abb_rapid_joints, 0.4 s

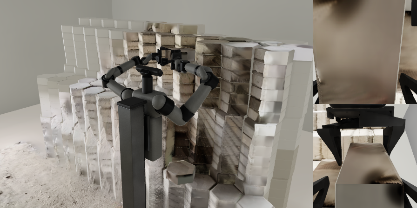R joints 38 163 108 -106 52 12 1, 497 182 1351, 55 83 2, -2 -1 100, 90. L joints 27 106 68 -105 34 -33 -20, 545 246 1350, 72 -69 3, 2 -2 -100, 90. Torso joints 623. Base. Camera -1115 -1052 1740, 71 61 -34, 65 -76 0
T_ROB_R: MoveAbsJ [38.2,163.4,108.2,-105.6,52.2,11.9,1.4], vmax, fine, tool0;
T_ROB_R: g_MoveTo 89.7;
T_ROB_L: MoveAbsJ [26.7,106.4,68.5,-105.3,34.3,-33.0,-19.6], vmax, fine, tool0;
T_ROB_L: g_MoveTo 90.0;
Set_torso [623.1];
Set_base [0.0,0.0,0.0];

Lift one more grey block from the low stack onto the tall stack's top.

T_ROB_R: MoveAbsJ [37.6,163.9,108.1,-104.5,53.2,11.4,-0.8], vmax, fine, tool0;
T_ROB_R: g_MoveTo 89.8;
T_ROB_L: MoveAbsJ [26.0,107.6,68.0,-104.7,35.5,-33.0,-21.6], vmax, fine, tool0;
T_ROB_L: g_MoveTo 89.7;
